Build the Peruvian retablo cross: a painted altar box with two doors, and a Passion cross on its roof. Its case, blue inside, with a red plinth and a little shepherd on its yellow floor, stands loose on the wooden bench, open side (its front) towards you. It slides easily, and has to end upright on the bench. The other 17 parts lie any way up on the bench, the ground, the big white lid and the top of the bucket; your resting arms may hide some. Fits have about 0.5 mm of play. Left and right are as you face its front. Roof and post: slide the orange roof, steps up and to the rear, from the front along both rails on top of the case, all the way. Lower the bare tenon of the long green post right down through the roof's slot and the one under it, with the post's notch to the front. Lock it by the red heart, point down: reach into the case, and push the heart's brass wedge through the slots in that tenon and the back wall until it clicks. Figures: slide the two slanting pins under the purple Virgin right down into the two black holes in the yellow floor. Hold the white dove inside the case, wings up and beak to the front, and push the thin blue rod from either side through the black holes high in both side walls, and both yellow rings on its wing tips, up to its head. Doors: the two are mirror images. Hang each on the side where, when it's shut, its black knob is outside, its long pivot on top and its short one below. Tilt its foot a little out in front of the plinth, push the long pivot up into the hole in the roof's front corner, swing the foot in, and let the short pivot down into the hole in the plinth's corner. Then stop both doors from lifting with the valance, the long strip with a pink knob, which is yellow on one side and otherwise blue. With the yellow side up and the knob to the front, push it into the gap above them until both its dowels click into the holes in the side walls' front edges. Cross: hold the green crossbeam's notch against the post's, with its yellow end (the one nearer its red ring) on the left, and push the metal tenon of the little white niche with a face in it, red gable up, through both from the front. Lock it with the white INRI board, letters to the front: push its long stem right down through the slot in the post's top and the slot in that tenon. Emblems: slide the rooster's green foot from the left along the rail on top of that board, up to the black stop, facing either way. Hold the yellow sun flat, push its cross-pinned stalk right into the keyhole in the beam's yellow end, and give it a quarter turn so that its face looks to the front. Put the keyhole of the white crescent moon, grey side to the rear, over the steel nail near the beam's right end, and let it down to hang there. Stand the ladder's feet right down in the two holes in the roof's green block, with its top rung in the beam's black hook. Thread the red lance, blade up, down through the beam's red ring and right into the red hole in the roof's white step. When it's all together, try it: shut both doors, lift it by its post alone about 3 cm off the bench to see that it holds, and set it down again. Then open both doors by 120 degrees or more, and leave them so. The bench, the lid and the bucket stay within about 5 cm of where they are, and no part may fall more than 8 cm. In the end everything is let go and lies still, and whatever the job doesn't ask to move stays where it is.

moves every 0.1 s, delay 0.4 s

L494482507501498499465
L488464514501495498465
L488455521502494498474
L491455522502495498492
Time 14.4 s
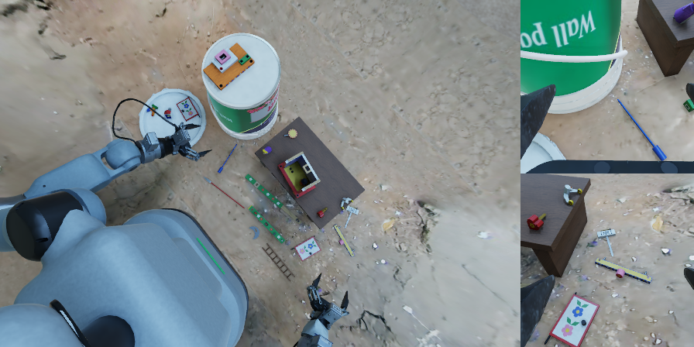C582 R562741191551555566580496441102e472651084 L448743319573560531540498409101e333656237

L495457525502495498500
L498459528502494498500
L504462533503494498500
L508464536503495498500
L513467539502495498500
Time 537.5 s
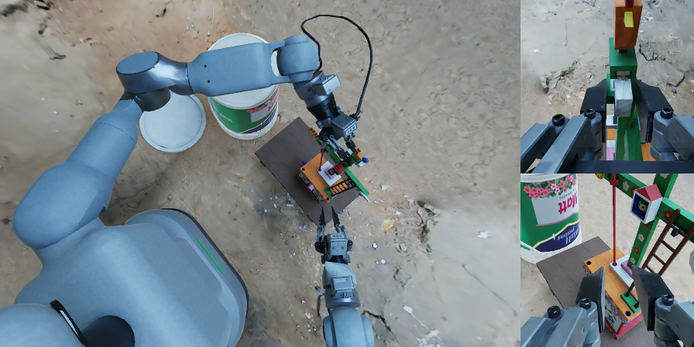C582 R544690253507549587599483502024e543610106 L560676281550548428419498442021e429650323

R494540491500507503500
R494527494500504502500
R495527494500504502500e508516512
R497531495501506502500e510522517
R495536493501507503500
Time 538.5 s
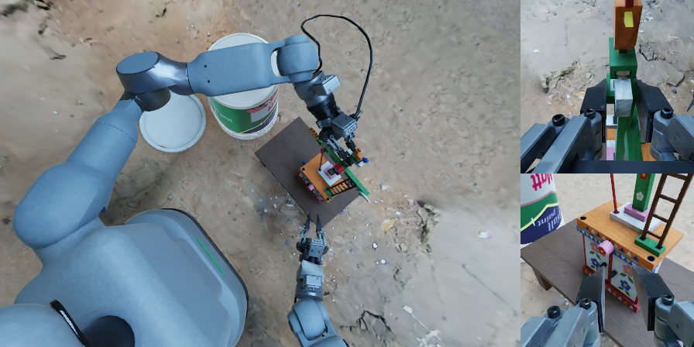C582 R541719247520546586598490482024e556620124 L560676281550548428419498442021e429650323

R499512498500502501500
R500509499e498510500
R500508499501502501500e498510498
R500507498
R500507498500502501500
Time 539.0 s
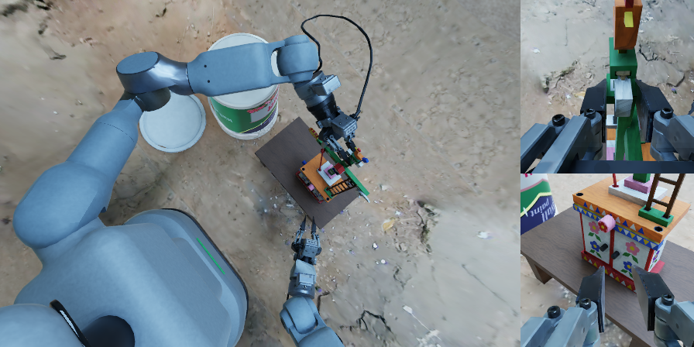C582 R540728246525546585597492476024e558627130 L560676281550548428419498442021e429650323

R500507499
R500504500
hold
hold
hold
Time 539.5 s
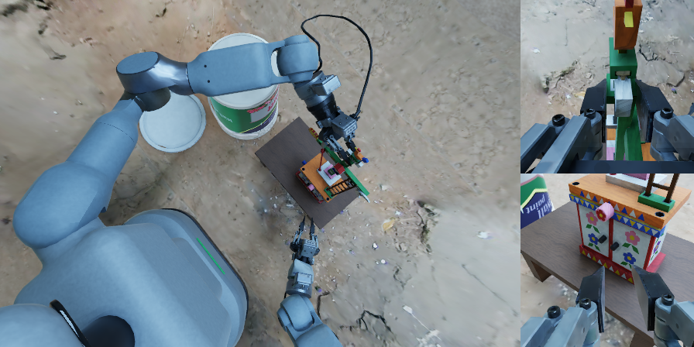C582 R539732245526546585596494474024e558630131 L560676281550548428419498442021e429650323

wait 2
L500498500499500502490
L500496500498500503490
L500493499498500503490
L500491497497501502490
L500487496
L501484496
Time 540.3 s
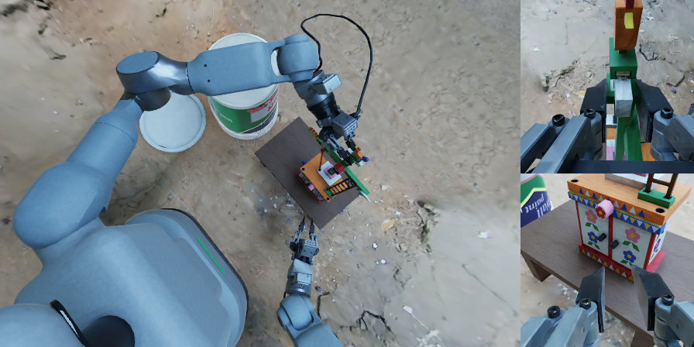C582 R539733245526546585596494474024e558631132 L560676282550548428419495441021e430650324

L501480495
L502476495
L502475495
L502474496
L502478496e501490503
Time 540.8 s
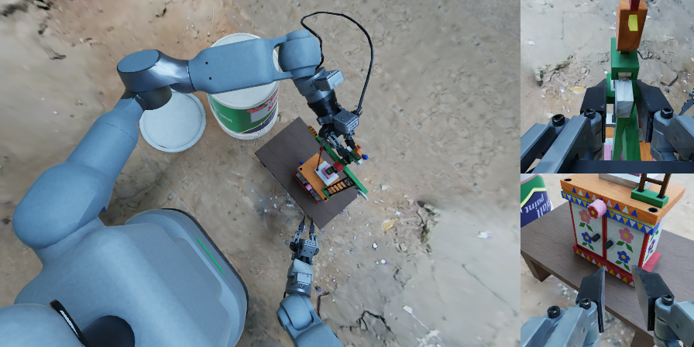C582 R539733245526546585596494474024e558631132 L560675282548549427420491441021e430649324

L502482496e501492503
L501488496
L501490497
L502488497
L502488496
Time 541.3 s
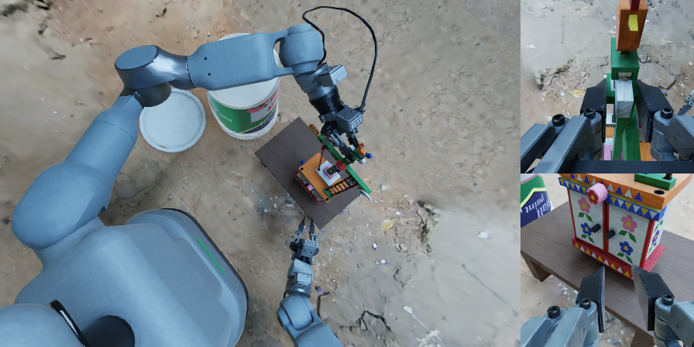C582 R539733245526546585596494474024e558631132 L560670282548549427420491441021e431646325

L502488496
L502488496
L502488496
L502488496
L501490496
L501493497
L501495499
L501496499
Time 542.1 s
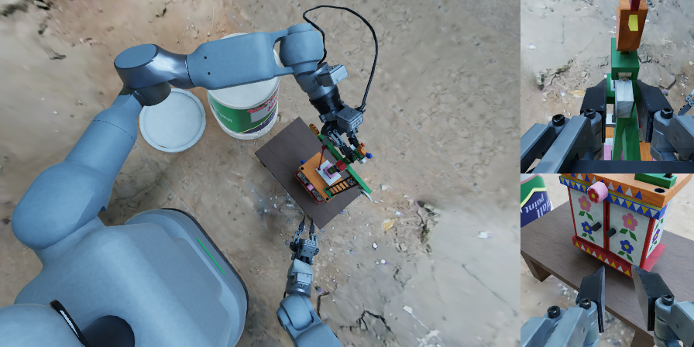C582 R539733245526546585596494474024e558631132 L560670282548549427420491441021e431646325

L501496499
L501497499
L501497499
L500497500
hold
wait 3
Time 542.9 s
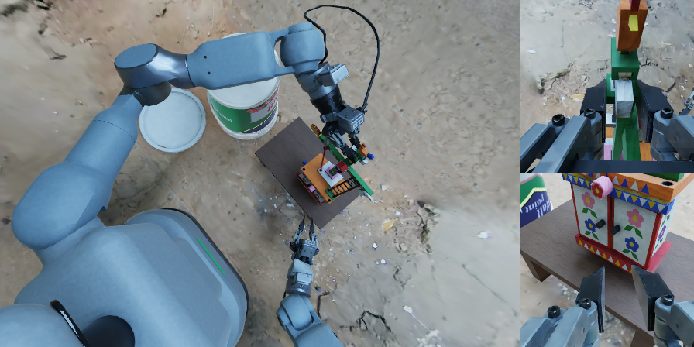C582 R539733245526546585596494474024e558631132 L560668281548548426419492442021e431646325

L500502500
L500505500
L500508501
L500510501
L500510500
L500510500
L500511500
L500512499
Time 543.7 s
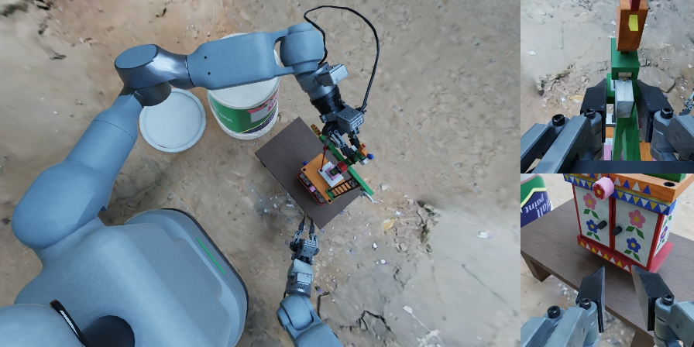C582 R539733245526546585596494474024e558631132 L560669281548547426419493442021e431646325

L500512498
L500512498
L500512499e500499501
L500512499e500498501
L499510500
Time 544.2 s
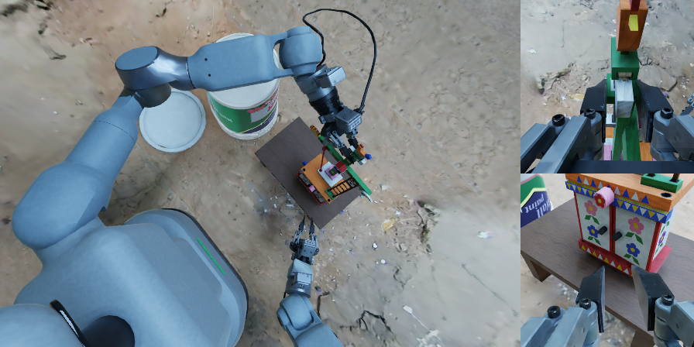C582 R539733245526546585596494474024e558631132 L560672281549547426419493442021e431647324

L499508502
L499508502501499500490
L499510501502499499490
L499511500
L499512500
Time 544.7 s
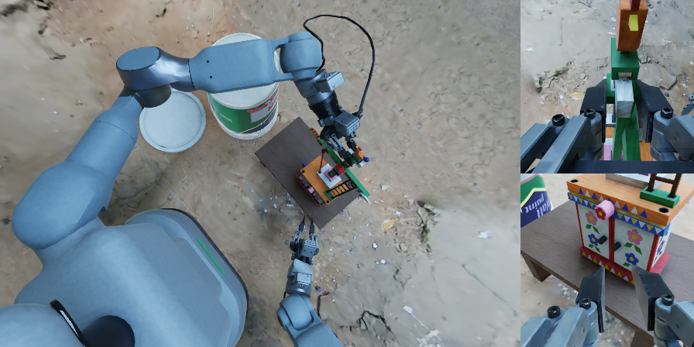C582 R539733245526546585596494474024e558631132 L560675280548547426419493442021e431647324

L498513501502500500490
L498515502
L498517502502499501490
L498519502503499501490
L497518503
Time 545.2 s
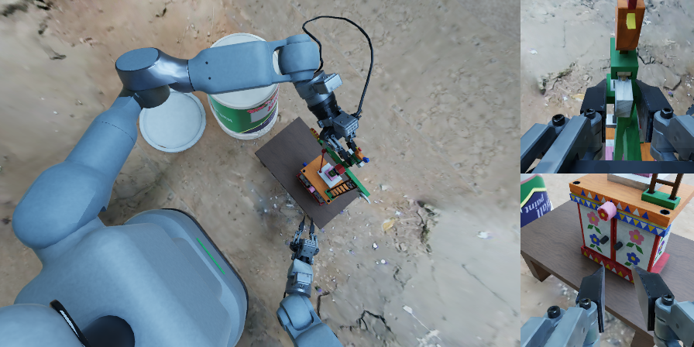C582 R539733245526546585596494474024e558631132 L561676280550546427419496442021e430648324

L497517505502499502490
L497517506502499502490
L497517506502499503490
L497517506502498503490
L497517506502498503490
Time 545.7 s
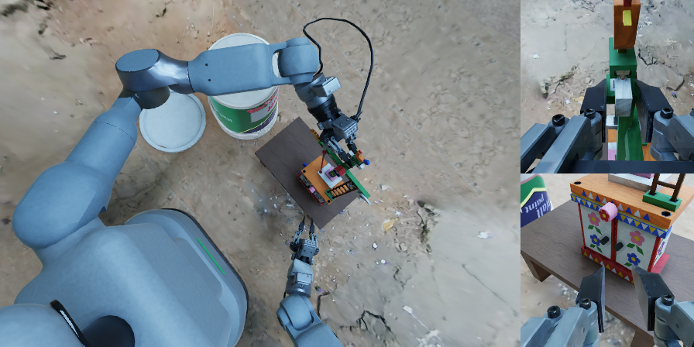C582 R539733245526546585596494474024e558631132 L561676279551545427418498443021e429649324

L497517505502499503490
L497517506502499503490
L497517506502499503490
L497517505502499503490
L497517505502499503490
